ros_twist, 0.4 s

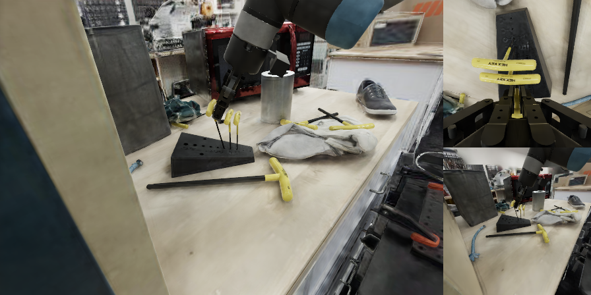R 637 329 128, 40 23 -89, -57 82 -4, 7. Camera 295 643 293, 65 -59 -49, -70 -71 -7

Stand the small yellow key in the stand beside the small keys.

twist: {linear: {x: 0.000, y: 0.001, z: -0.001}, angular: {x: 0.00, y: 0.00, z: 0.00}}
gripper: {position: 0.000}
